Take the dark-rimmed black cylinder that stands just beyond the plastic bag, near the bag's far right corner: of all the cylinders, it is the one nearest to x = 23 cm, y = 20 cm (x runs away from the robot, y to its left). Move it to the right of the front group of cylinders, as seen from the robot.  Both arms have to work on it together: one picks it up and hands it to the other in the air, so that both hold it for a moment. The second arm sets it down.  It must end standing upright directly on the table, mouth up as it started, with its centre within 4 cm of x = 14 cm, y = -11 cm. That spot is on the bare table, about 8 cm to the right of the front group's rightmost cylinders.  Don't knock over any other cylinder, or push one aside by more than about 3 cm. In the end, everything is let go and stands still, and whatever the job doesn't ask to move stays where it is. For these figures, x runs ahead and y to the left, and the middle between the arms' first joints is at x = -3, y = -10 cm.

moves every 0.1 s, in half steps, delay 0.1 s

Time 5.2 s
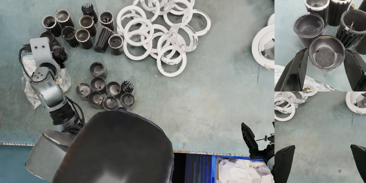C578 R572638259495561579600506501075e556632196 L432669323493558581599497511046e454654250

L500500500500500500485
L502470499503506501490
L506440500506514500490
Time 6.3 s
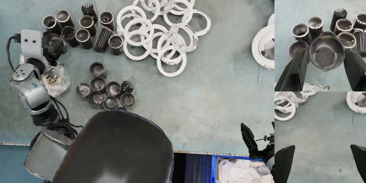C578 R572638259495561579600507501075e556631195 L440650322521551584597497477046e439650253

L551464483507546497490
L553466482507546497490
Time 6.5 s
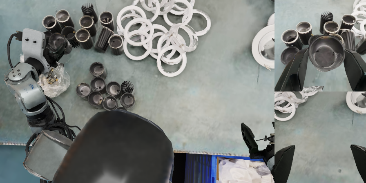C578 R573638259496561579600506501075e556631195 L444647320534549581593497463046e437649252

R487502505503490501500 L557472481506544498490
R474506510506478500500 L556476479506544498490
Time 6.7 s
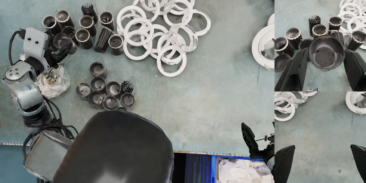C578 R572638259495561579600506502075e556631195 L449645318545547576587496451046e435648252

R460510517509464501500 L559480476504546499490
R448514522510456503500 L562484472504548499490
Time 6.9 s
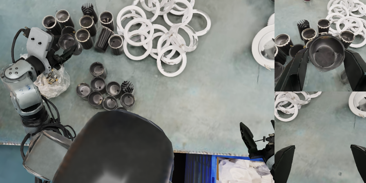C578 R570638261488558580599506510075e555632195 L454643316555546570580497440046e434647253

R442516522510454503500e495500491 L564486472502546499490
R440518523510454505500e497500493 L563490470500546500490
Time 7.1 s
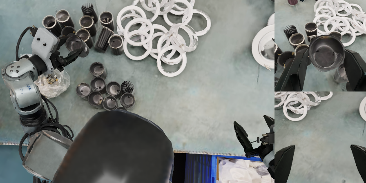C578 R565639262477556580597506524075e555632194 L460642313564546562570497429046e433647253

R436516522512452504500 L565492469500546500490
R436514524513452506500 L566494466500546500490
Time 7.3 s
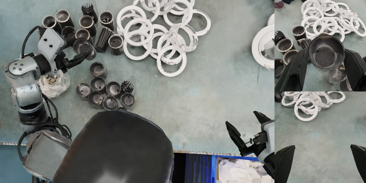C578 R560640264467553578593506536075e555632194 L466641310572546552560497420046e432646254

R434516523511450507500 L570496465500546500490
R434518523509452507500 L571496462501546502490e487484516
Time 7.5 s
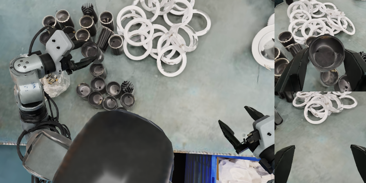C578 R555641266455549574587505549075e555633196 L472641307578546541548497412046e432645255

R432520524509452507500e512496521 L572500460499546503490e486482520
R429522522508452505500e516494524 L574502459499546503490
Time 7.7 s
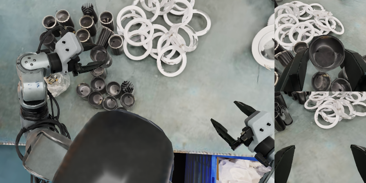C578 R550643268444547569579505561075e556633198 L478641303583548530535498406046e431644257

R425522522507452508500 L576504457498544501490
R423520523508454510500 L574506457500544504490
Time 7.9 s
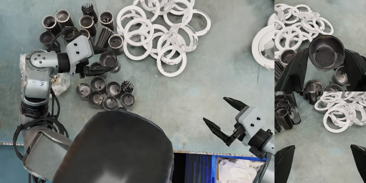C578 R544644270435544562570504571075e557633201 L485641299586548517521497402046e431643259

R445516514505468507500 L549506471500530504490
R445522512504468505500e509496529 L549508471500528504490
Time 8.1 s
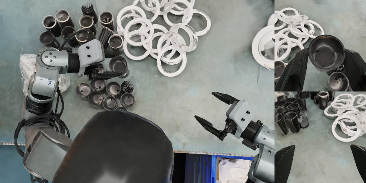C578 R539645271427541554561504579075e557634204 L490642295587550507509497400046e432642262

R436524518503466503500e510496537 L554510467500528504490e509488529
R438518517504468505500 L551506470500526504490e508488527
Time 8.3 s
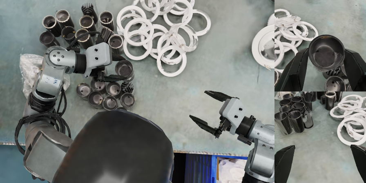C578 R535648272422541548554503584075e558634207 L495643293586551500502497400046e433642264

R434522517502472506500 L547510467500526504490
R435524516501476504500 L548510469500524504490
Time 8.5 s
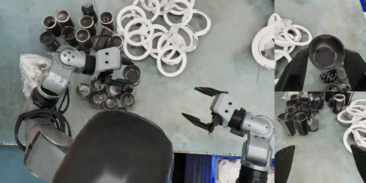C578 R530649274418539542547504588075e558634210 L499644289585552493494497400046e434641267

R434524518503476503500 L546510470502522506490
R445522514503480501500e499502532 L538508475501518504490
